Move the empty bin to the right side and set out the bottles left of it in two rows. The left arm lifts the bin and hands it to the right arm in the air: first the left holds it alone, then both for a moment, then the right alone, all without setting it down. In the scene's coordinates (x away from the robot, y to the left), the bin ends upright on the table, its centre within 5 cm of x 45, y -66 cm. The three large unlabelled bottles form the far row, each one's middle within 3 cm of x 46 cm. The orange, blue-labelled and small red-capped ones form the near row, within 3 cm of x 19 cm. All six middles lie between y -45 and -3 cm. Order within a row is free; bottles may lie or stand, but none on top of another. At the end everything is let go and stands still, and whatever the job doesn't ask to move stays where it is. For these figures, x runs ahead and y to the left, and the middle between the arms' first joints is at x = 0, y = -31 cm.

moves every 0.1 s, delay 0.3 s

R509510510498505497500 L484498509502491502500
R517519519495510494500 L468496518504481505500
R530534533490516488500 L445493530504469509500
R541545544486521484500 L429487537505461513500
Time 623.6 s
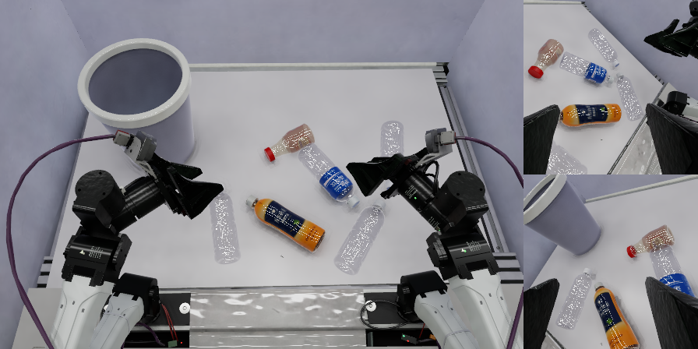C560 R553667352446505584573552544086 L478660339578504562555450433087

R548552550483523480500 L419481541502460516500
R551551551482522478500 L415479543498461518500
R552543550483519476500 L414483544491464519500
R553533552485517475500 L415488543487467519500
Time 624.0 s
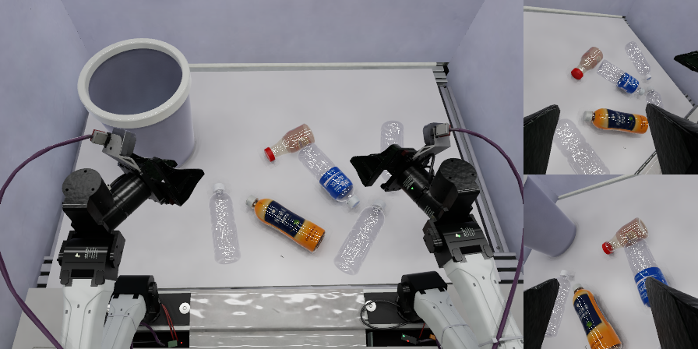C560 R562680363461525589584549523086 L460660350552509585578456456087

R553528552486514474500 L415489540485472520500
R552527552487512474500 L414487538484475520500
R549525547488510475500 L416487540484479520500
R546524542489508477500 L419487542483483520500
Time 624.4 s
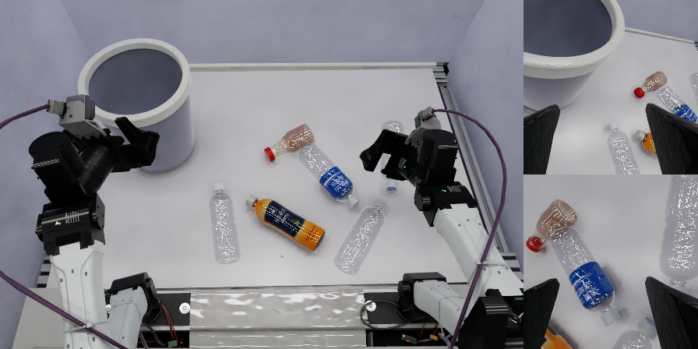C560 R576700377484554582594533496086 L436657366517527595594466493087

R539515534492506481500 L434494544483489519500
R533508530495504484500 L445495543485493518500
R524498520498502488500 L463498537488498516500
R516492513501501492500 L476500531490501514500
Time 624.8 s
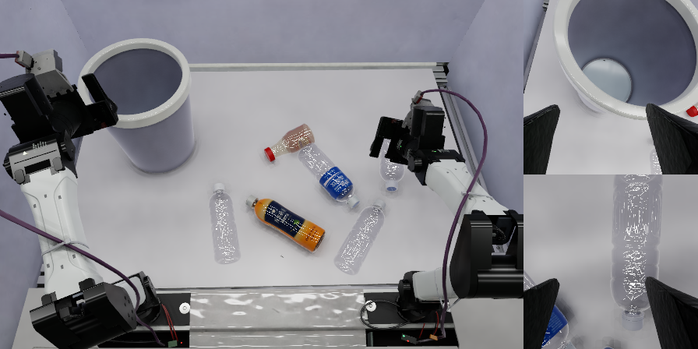C560 R588713389502569572598512485086 L412657383494547588597481516087

R511488508502501494500 L489496517494502511500
R508486507503501496500 L496490507498502508500
R507486507503501497500 L499485499501501506500
R506486507503501497500 L498482499503501504500
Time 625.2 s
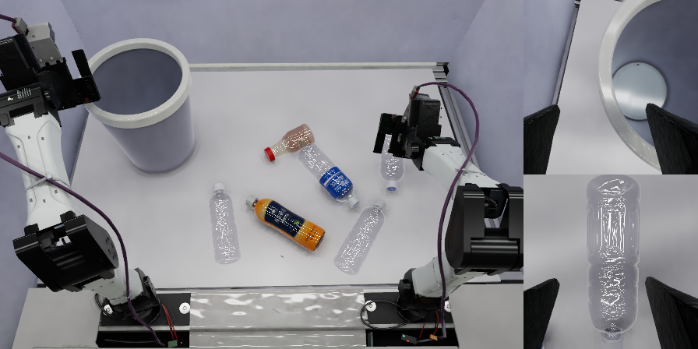C560 R592716392508572569599504484086 L402661395487558581598495520087

R506486507503501497500 L498481500504501504500
R506486507503501497500 L499482501504501504500
R506486508503501497500 L499483501504501503500
R506486508503500497500 L499483501504501503500
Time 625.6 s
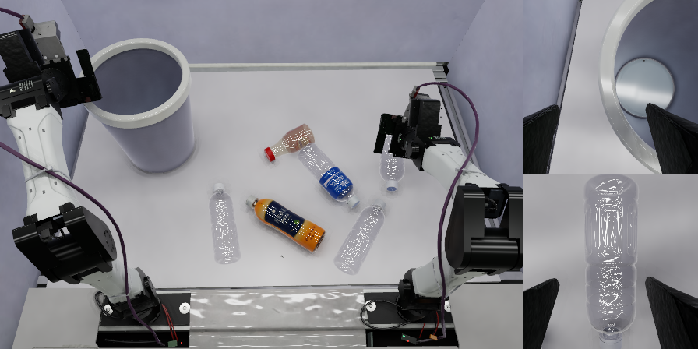C560 R592716392509572569599504484086 L402662395486560579598497519087

R505487507503500498500 L499483501504501503500
R504491505 L499483501504501503500
R504492504 L499482501505501503500
R504492504 L499482501505501503500
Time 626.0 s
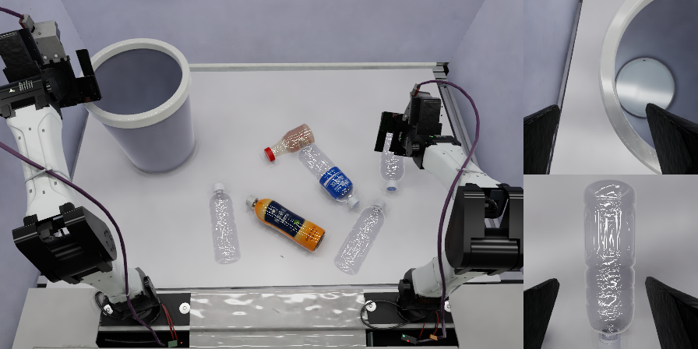C560 R592715393509571570599503484086 L402662395486560579598497519087

R504492504 L499482501505501503500
R504492504 L500483502505501503500
R504492504 L500482502505501503500
R504492504 L500483502505501503500
R503492504 L499483501505501503500
R503492504 L499483501504501503500
R503492504 L499483501504501503500
R502493503 L499483501504501503500
R502493503 L499486501504501503500
R502493503 L500488501503501502500
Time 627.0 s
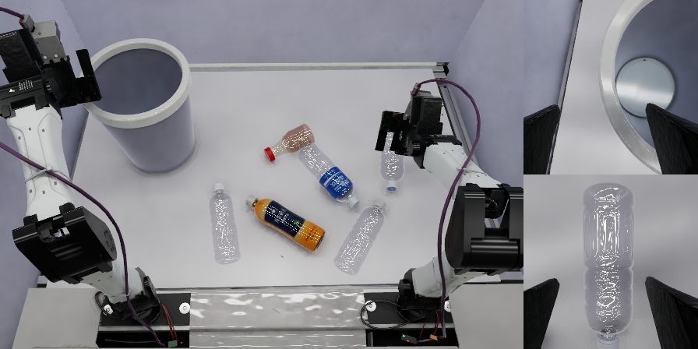C560 R593714393510571570599503484086 L402661395486559579598498519087

R502493503 L500489501503501502500
R502493503 L500489501503501502500
R502494503 L500490500503501502500
R502495502 L500490500503500501500
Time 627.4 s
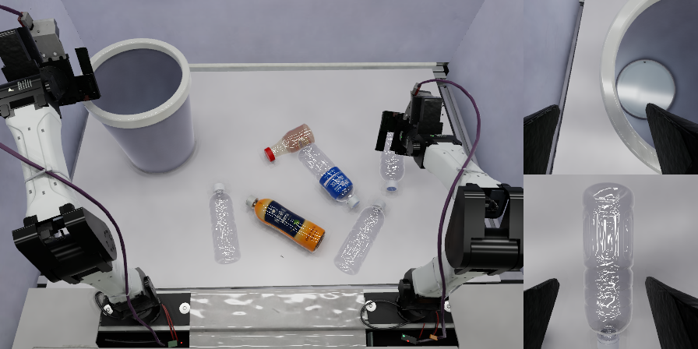C560 R593714393510571570599503484086 L401660395486558580598498519087

R502497501 L500490500503500501500
R501498500 L501491501503500501500
R501498500 L501490501503500501500
L500491501503500501500
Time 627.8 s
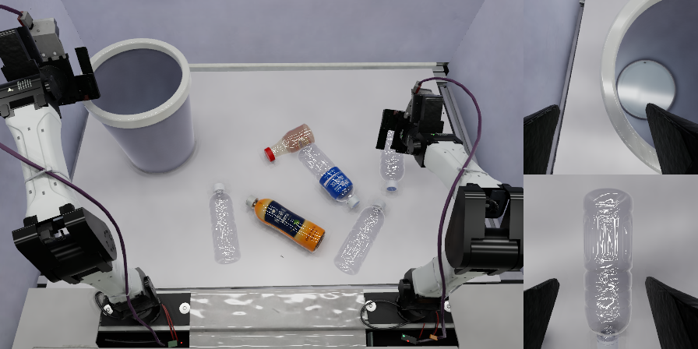C560 R593713394510570570599502484086 L401660395486558580598499518087

L500490500503500501500
R502515504496501500500 L500505512503500501500
R503533508490502500500 L500520523503500501500
R503548507486502500500 L498533535503500501500
R502559503483502501500 L495545543
R500550496485501501500 L493541540
R500536497490501501500 L492530534
R499518500495501500500 L495513522504499500500
R499509500 L497502514505499500500
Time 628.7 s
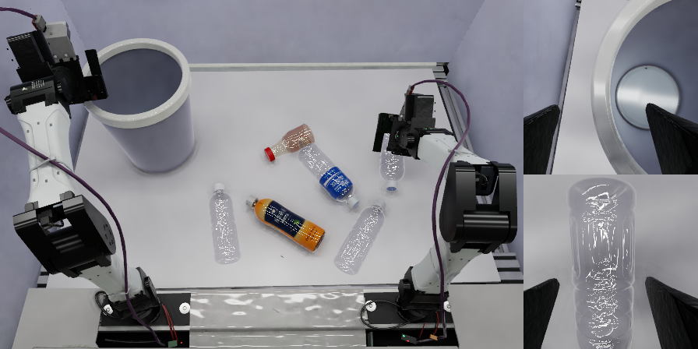C560 R594728396511580559598500483086 L401671405487559580599500517087

R499505500499501500460 L499505508502499499460
R499505500499501501460 L500505505501499499460
R498505500499501501460 L500506504501499499460
R498505500499501501460 L500506504501499499460
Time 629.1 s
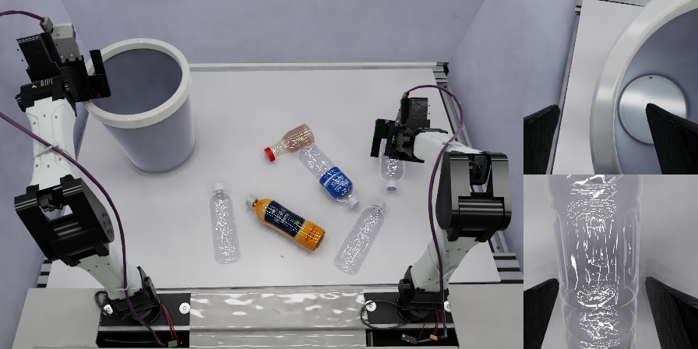C560 R595731396511582556598499482077 L400673409486557581599501517077

R498505499499500501460 L500506504501499499460
R498505499499500501460 L501506503500499499470
R498505499 L500507503500499499479
R498505499 L499506503500499499479
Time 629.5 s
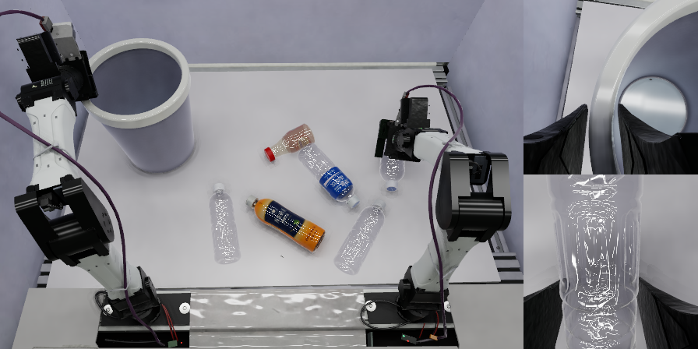C560 R595731396511582556598499482065 L400673409486556581599501517022

R498505499 L500507503500499499479
R498485500504501501490 L503487502506499498490
R498465500510500500490 L506468502511499497490
R498446500516500500490 L509446496516499498490
R498428500520500500490 L513424490521499498490
R498443498516500500490 L515414482521500500490
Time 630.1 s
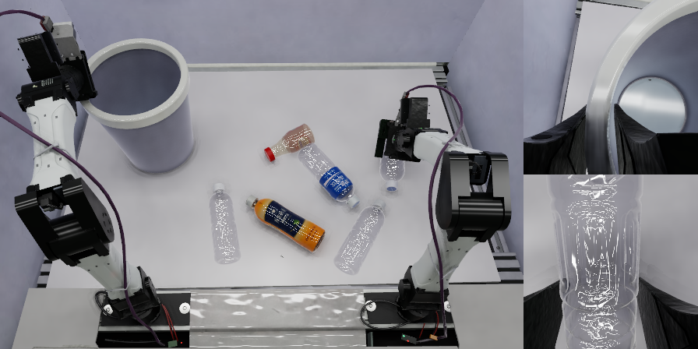C560 R595731396511582556598499482065 L400673410486556581599500517022

R499469496509500500490 L516407476522500501490
R499496494 L514418482520500501490
R500507494 L512433490518500500490
R500507493 L509449497515500499490
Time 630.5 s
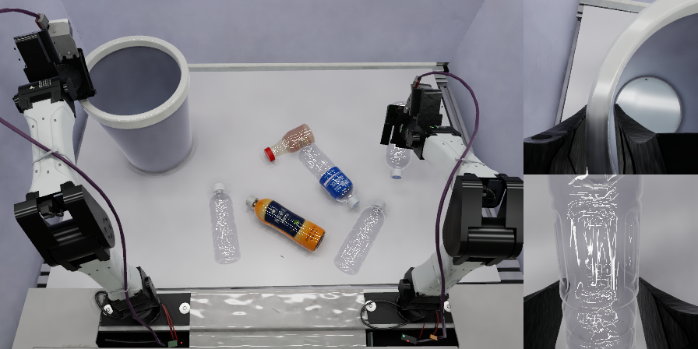C560 R594711398512569571598501483065 L401665406485553584598500518022

R500507493 L508460500513500498490
R500507494 L506461500512500498490
R500507494 L506460501513500498490
R500507493 L506459501513500498490
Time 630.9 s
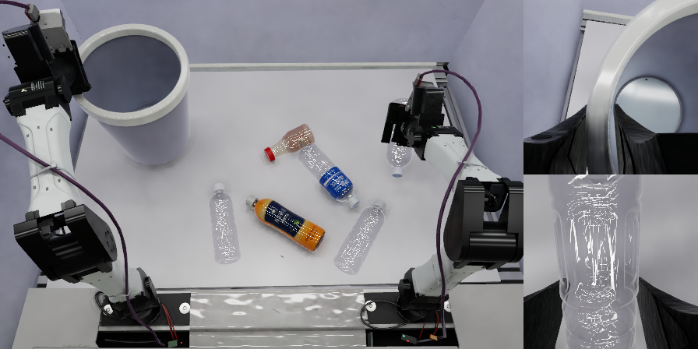C560 R594711398512569571598501483065 L403658403484549586598500518022

R500507493 L506458502514500499490
R500507494 L506458502514500499490
R500507494 L505458503514500499490
R500507494 L505458503514500499490
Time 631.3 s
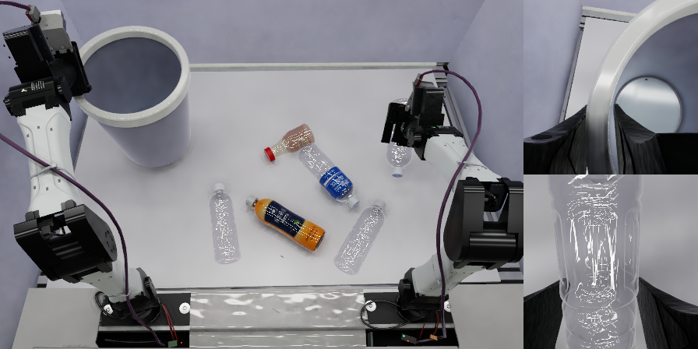C560 R594711398512569571598501483065 L403659403484549586598500518022

R500507494 L505457502514500499490
R500507494 L505457503514500499490
R500507494 L505457502514500499490
R500504495 L505457502514500499490
R500500498 L506458503514500499490
R499498500 L506457503514500499490
R499497500 L505457503514500499490
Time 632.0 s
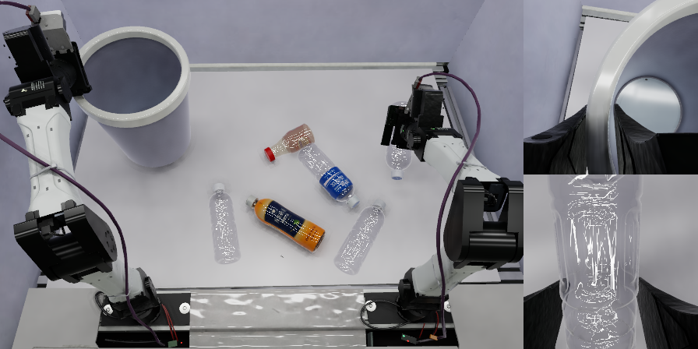C560 R594713396512571570598501483065 L403659403484549585598500518022

R499498500 L505457503514500499490
R499497500 L505457502514500499490
R499498500 L505457503514500499490
R499498500 L505457503514500499490
R499498500 L505457503514500499490
R499497500 L505457503514500499490
R499497500 L505457503514500499490
R499497501 L505459503514500499490
R499497501 L505467502512500499490
R499497501 L505477501509501499490
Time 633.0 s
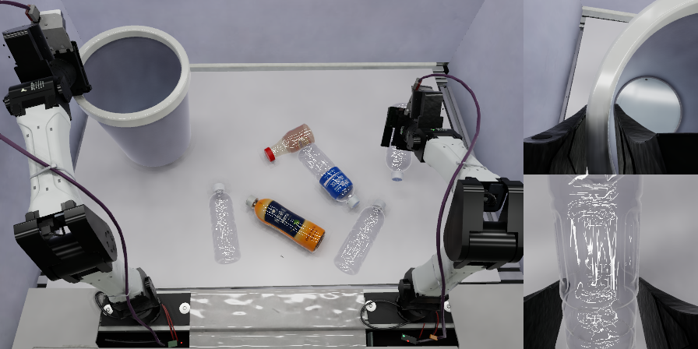C560 R594713396512571569598501483065 L403657403484548586598500518022

R499497501 L504485501506502500490
R499497501 L504489501504502500490
R499497501 L504490502504502500490
R499497501 L504490502504502500490
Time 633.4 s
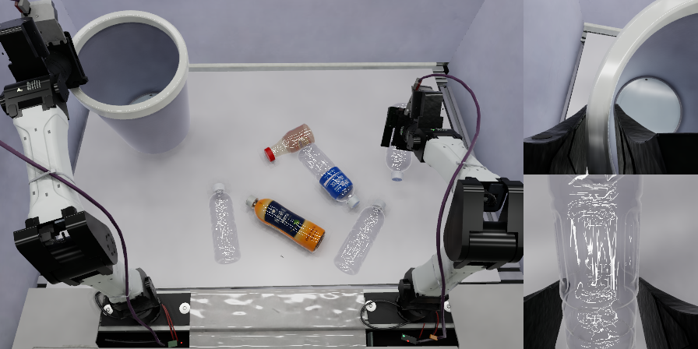C560 R594713396512571569598501483065 L403651403483542589598498520022

R482495502501498502490 L503487508507502499490
R464492504501496504490 L504485514510502497490
R440489507501493506490 L504485514509502498490
R422485509500490508490 L504487512508502498490
R415481512500491509490 L504491510506503499490
R416480514499493509490 L503494508505503499490
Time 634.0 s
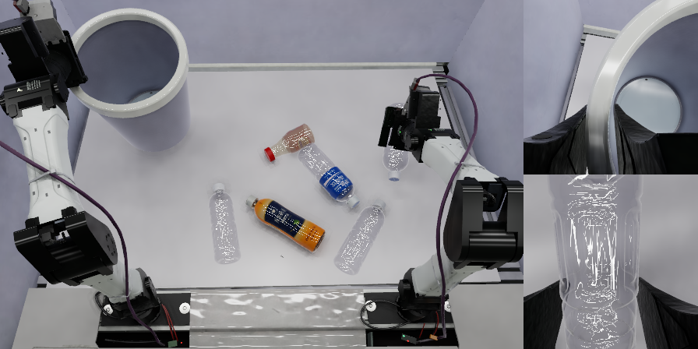C560 R587714396507571570599504486065 L403649404483540590598496520022

R417489513497495508490 L503495508504503499490
R418496510494495507490 L503495507504502499490
R418501508493496507490 L502496507504502499490
R418501509493497507490 L502496507503502499490
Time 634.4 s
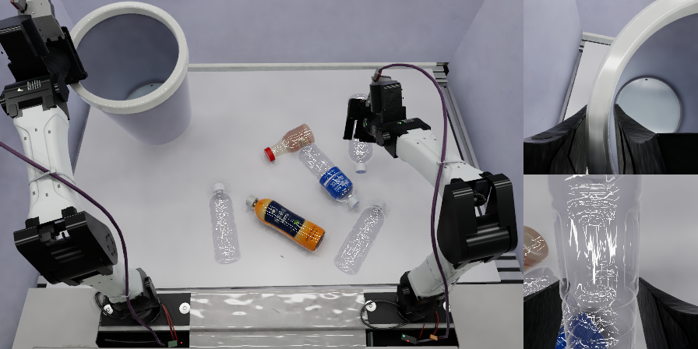C560 R560706401491569572599513499065 L404648405484538591598495520022

R418503509494499507490 L502496507503502499490
R418506509494499506490 L502496506503502499490
R417510508494500506490 L502496506503502499490
R418513508494501506490 L502496506503502499490
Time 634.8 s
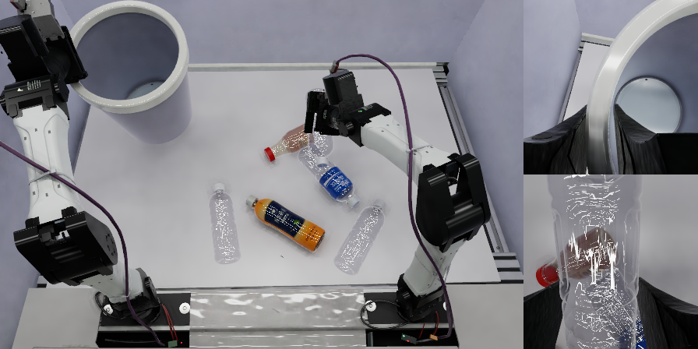C560 R533706404480571568597522506065 L404648405484537591598495520022

R419518508494502506490 L502496506503502499490
R420522507494503506490 L502497506503502500490
R431536506493505504490 L502497506503502500490
R441548504491506502490 L501497506503502500490
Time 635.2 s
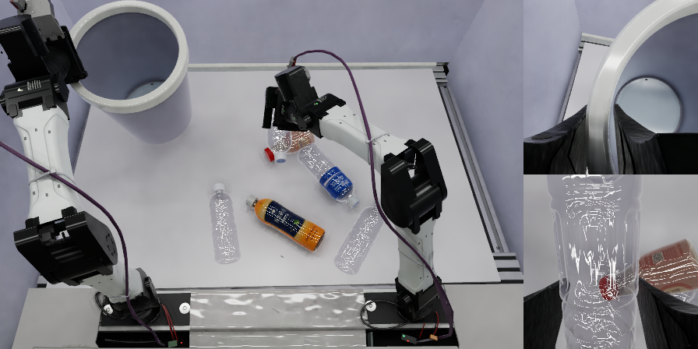C560 R506708408472571564595530508065 L404648405484537591598495520022

R465557500490507498490 L501499505
R484560499489508496490 L501500504
R498551497491506494490 L500501503
R502537499494505495490 L500502503
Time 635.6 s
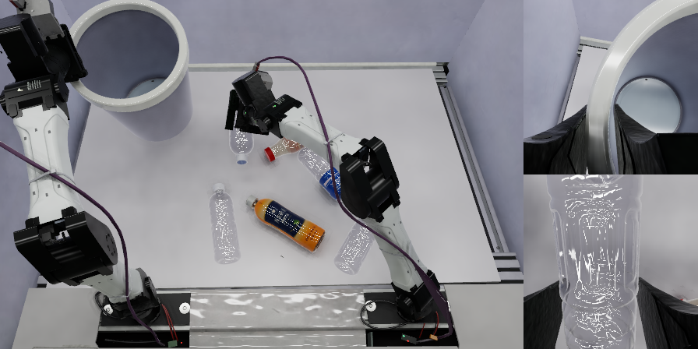C560 R484719410469573561593536505065 L404647406485535592598494518022

R501519502498503496490 L500502503
R501510501499502497490 L500502503
R501510501499501497523 L500502503
R502510499499501497523 L500502503
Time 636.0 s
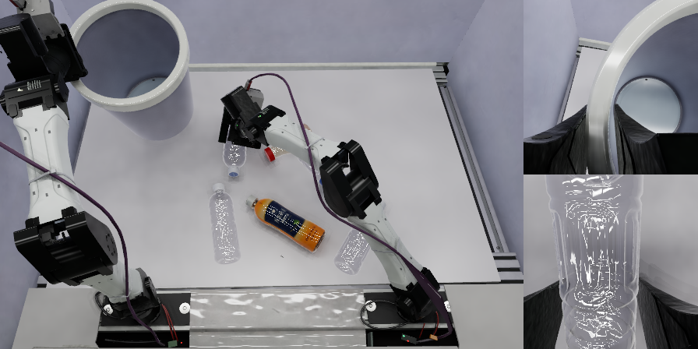C560 R483731409473578556594533499065 L404647406485535592598494518022

R502510499499501497522 L500502503
R504513498498501495500 L500502503
R505514497498501495500 L500502503
R505514498498501495500 L500503503
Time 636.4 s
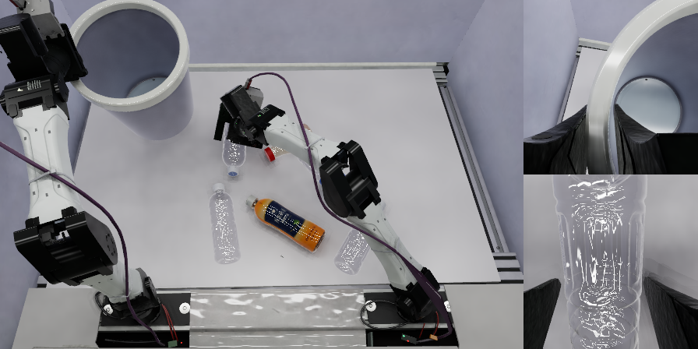C560 R482730410472577557594535499085 L405646406485535593598494518022

R505514497498501495500 L500503503
R505514497498501495500 L500503502
R505514497498501495500 L500503502
R505494497500501497500 L500503502
R506475497502501499500 L500503502
R513450491507499496500 L499503502
R520425485511498493500 L499503502
R529403476515496491500 L499503502
R534387474519495490500 L500504502
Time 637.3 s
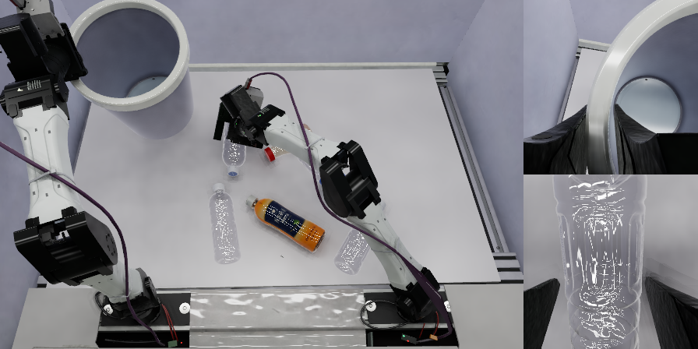C560 R483730409474578557594534498085 L405646406486534593598494517022

R539390467519494488500 L500504502
R543403463518494486500 L500504502
R548419461516495484500 L500504502
R551429461515496482500 L500505502
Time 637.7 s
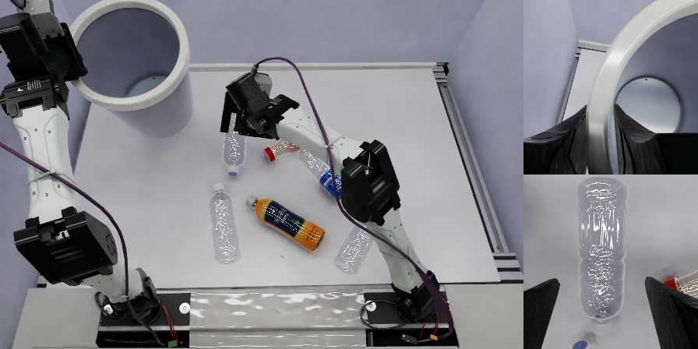C560 R491702403477570567596528505085 L405646406486534593598494517022

R551430462516497483500 L501486494502500500490
R551426462517497484500 L502468487505499501490
R551424461518498485500 L515446476510499501490
R552423461518498486500 L528428466514499502490
